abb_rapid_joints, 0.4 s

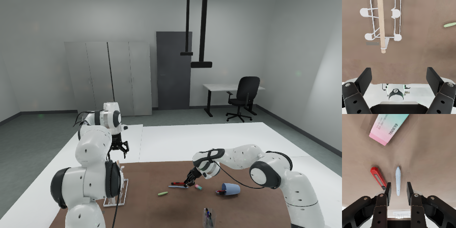R joints 25 29 2 -103 49 146 89, 601 -2 38, 9 56 -82, -99 15 0, 32. L joints -4 -2 3 -93 -2 84 0, 513 436 337, -15 -3 -99, 5 -100 3, 88. Camera -411 180 976, 93 -7 -36, -7 -100 0
T_ROB_R: MoveAbsJ [25.2,28.7,1.8,-103.2,49.0,145.5,89.0], vmax, fine, tool0;
T_ROB_R: g_MoveTo 31.9;
T_ROB_L: MoveAbsJ [-3.6,-2.3,2.5,-92.7,-2.4,84.1,-0.1], vmax, fine, tool0;
T_ROB_L: g_MoveTo 87.9;

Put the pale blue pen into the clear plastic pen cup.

T_ROB_R: MoveAbsJ [25.2,30.8,1.9,-100.9,49.1,145.1,89.4], vmax, fine, tool0;
T_ROB_L: g_MoveTo 88.0;
